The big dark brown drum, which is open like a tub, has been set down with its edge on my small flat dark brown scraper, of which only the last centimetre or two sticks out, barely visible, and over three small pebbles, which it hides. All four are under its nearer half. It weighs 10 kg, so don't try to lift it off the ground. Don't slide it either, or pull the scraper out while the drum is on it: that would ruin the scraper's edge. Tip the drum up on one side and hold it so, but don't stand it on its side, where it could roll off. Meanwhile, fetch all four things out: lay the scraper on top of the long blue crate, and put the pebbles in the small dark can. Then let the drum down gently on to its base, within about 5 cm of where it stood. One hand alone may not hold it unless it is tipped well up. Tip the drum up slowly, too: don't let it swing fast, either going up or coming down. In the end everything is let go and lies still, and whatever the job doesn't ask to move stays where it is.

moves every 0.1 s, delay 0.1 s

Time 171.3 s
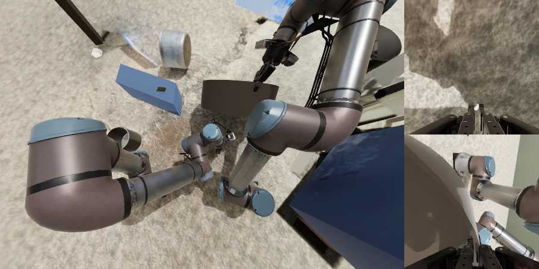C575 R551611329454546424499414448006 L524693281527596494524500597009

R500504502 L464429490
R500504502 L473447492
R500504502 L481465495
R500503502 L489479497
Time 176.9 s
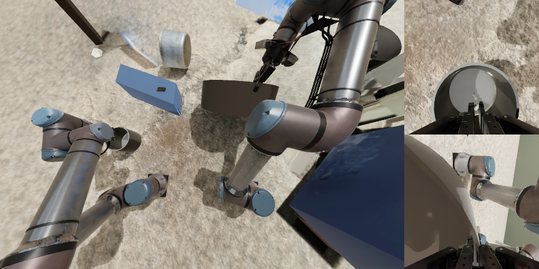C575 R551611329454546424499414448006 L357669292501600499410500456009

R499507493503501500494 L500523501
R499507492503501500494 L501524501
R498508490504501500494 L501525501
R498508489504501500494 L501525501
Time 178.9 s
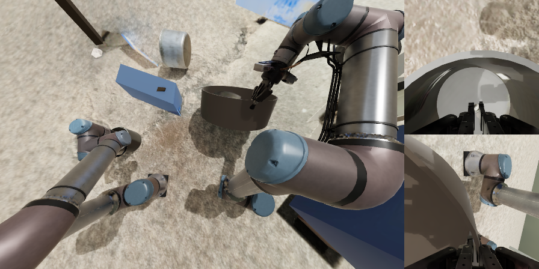C575 R549618312454559434497424435006 L357697293501600499410500456009

R499503500 L501508500500500500517
R499502501 L501505500500500500517
R499502501 L501503500500500500507
R499502501
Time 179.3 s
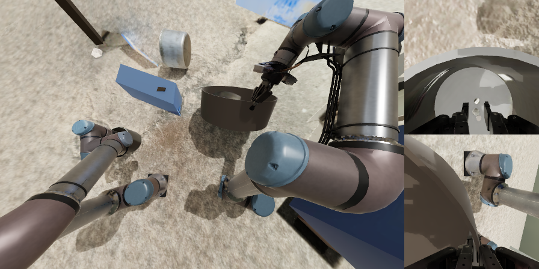C575 R549619312454559434497424435006 L357699293501600499410500456026

R499502501
R499502502
R499502502
R499502502
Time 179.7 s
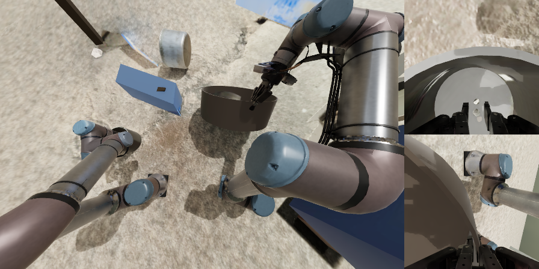C575 R549619312454559434497424435006 L357700293501600499410500456026

R499502502
R499502502
R499502502 L499493500
R499502502 L499487500
R499502502 L499481500
R499502502 L499477501
R499502502 L499475501
R499502502 L500478501
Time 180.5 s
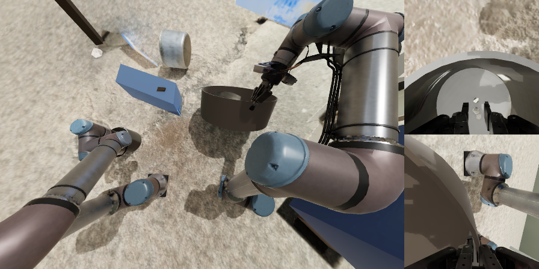C575 R549619312454559434497424435006 L357696292501600499410500456026

R499502502 L500478501
R499502502 L500477500
R499502502 L500476500
R499502502 L499475501
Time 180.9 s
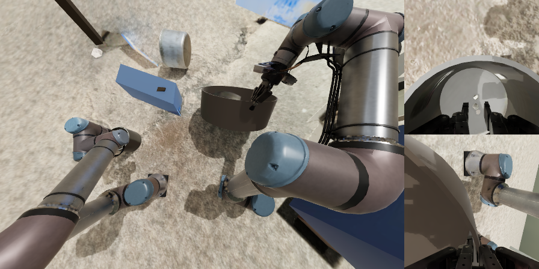C575 R549619312454559434497424435006 L357691292501600499410500456026

R499502502 L499474501
R499502502 L499474501
R499502502 L500473501
R499502502 L500479500
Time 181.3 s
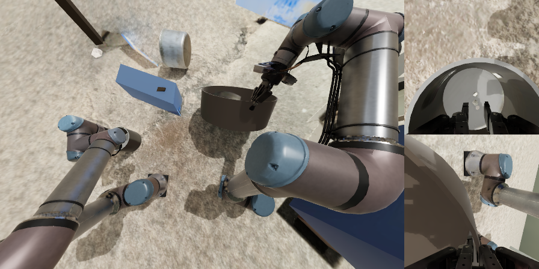C575 R549619312454559434497424435006 L357685292501600499410500456026

R499502502 L500479500
R499502502 L500478500
R499502502 L500477500
R499502502 L500475501
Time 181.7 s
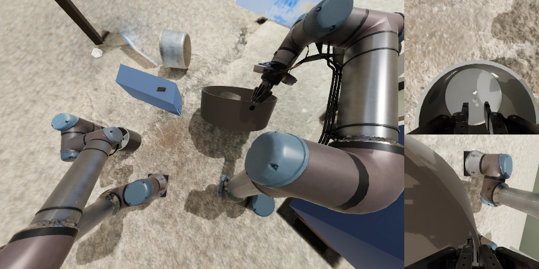C575 R549619312454559434497424435006 L357680292501600499410500456026

R499502502 L500474501
R499502502 L500473501
R499502502 L501473500
R499502502 L500479500
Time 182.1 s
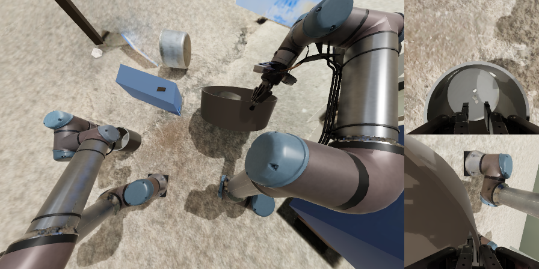C575 R549619312454559434497424435006 L357675292501600499410500456026

R499502502 L502479500
R499502502 L503479499
R500502502 L504477499
R499502502 L504476498
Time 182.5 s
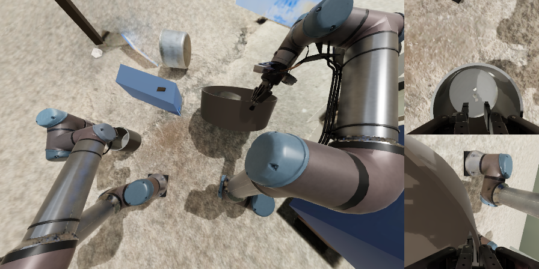C575 R549619312454559434497424435006 L358670292501600499410500456026

R500502502 L504476498
R499502502 L504477498
R499502502 L504479498
R499502502 L504480499
